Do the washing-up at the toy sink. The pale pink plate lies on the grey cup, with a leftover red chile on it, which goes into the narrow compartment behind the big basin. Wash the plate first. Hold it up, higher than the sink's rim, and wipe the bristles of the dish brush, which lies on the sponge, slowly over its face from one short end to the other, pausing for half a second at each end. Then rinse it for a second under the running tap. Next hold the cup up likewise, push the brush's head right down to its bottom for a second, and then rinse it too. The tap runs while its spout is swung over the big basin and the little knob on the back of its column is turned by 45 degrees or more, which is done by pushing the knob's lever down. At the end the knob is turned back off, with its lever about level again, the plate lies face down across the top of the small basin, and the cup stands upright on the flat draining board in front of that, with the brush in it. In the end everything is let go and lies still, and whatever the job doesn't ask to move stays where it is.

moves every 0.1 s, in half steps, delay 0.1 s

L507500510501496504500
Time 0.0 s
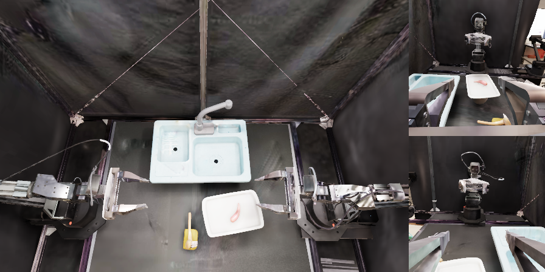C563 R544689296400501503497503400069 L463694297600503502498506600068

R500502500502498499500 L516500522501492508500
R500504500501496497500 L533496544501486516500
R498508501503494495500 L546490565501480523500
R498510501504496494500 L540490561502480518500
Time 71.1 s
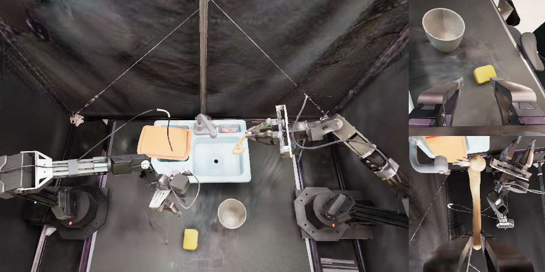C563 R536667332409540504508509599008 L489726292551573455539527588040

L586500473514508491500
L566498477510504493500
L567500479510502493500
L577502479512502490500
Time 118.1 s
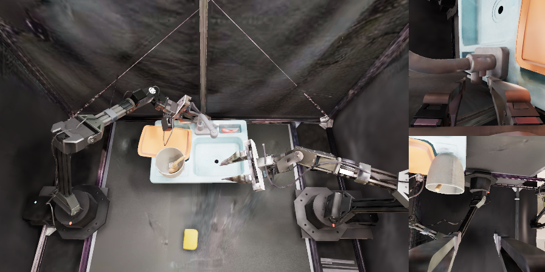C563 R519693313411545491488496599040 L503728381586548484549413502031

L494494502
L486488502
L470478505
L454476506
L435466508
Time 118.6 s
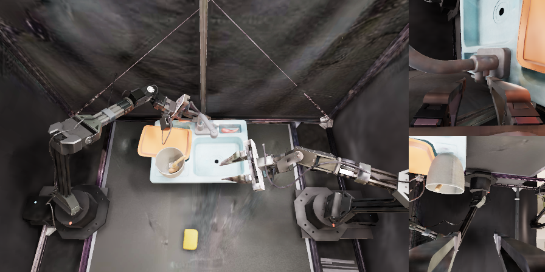C563 R519693313411545491488496599040 L501725381586548483549413501031

L428458504
L421452496
L417446491
L434458490
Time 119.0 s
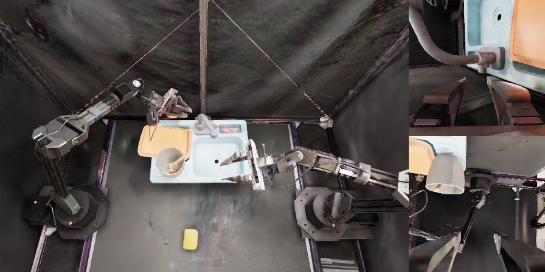C563 R519693313411545491488496599040 L489716381586548484549413501031

L449472493
L472494496
L485506499
L492510501
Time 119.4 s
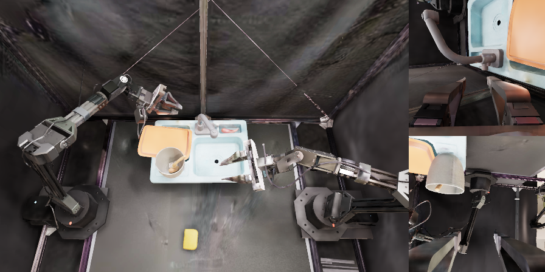C563 R519693313411545491488496599040 L482710380586548484549413500031

L492510502
L494510502
L493512504
L495510504
L498508501
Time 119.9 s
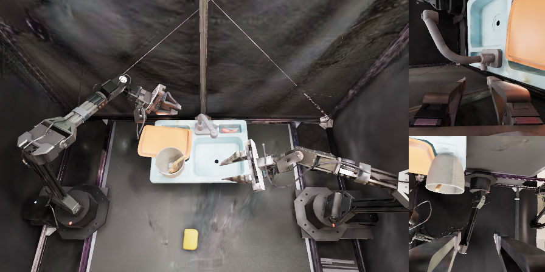C563 R519693313411545491488496599040 L481710380586548484549413501031

L500508500
L500506500
L502506499
L502506499
hold
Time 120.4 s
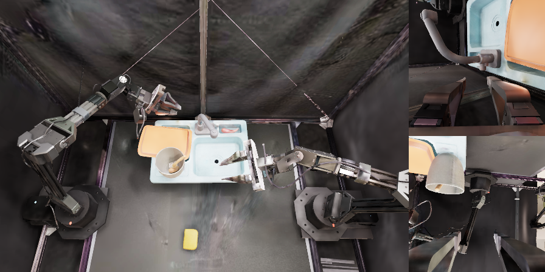C563 R519693313411545491488496599040 L481711380586548484549413502031

hold
hold
hold
hold
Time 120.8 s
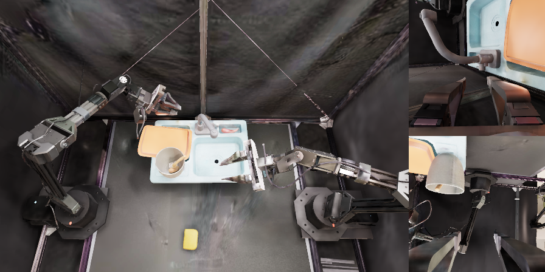C563 R519693313411545491488496599040 L481711380586549484549413502031

hold
hold
hold
hold
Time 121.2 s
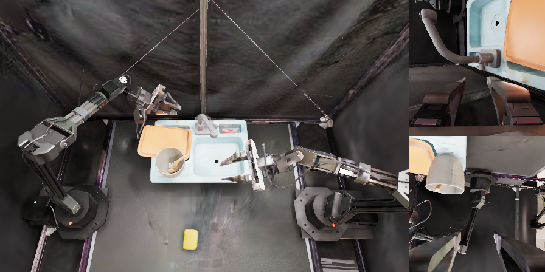C563 R519693313411545491488496599040 L481711380586549484549413502031

hold
hold
hold
hold
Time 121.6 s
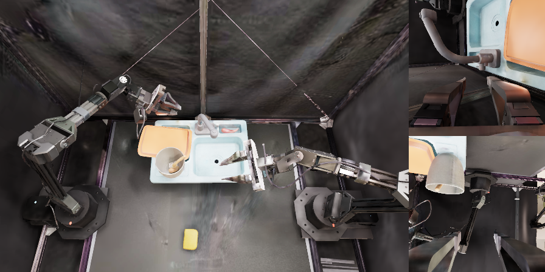C563 R519693313411545491488496599040 L481711380586549484549413502031

done
